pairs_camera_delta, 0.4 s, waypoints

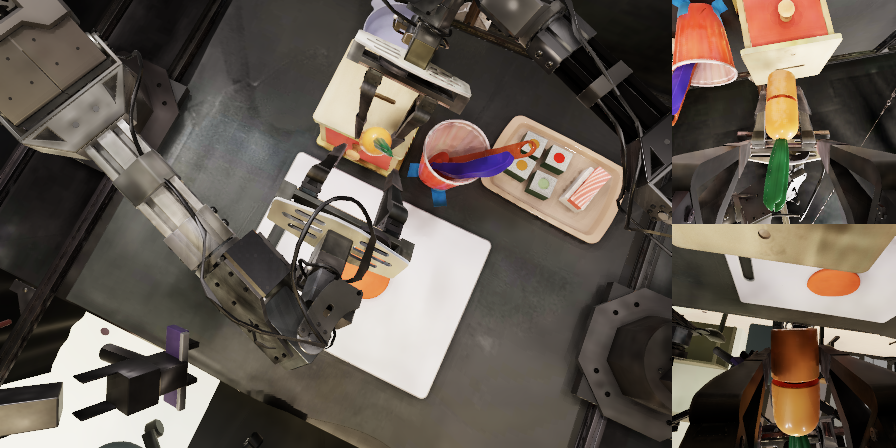R 51 -113 562, -39 70 61, 90 41 10, 36. L 34 -67 492, 29 -76 59, -90 -43 -11, 57. Camera 707, 0 -19 -98

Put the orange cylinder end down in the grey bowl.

R: position x=+0 y=-1 z=-7 rotation rx=-0.1 ry=-1.0 rz=+0.2 grip=-36 | L: position x=+1 y=-6 z=+1 rotation rx=+0.1 ry=+0.5 rz=-0.8 grip=+1
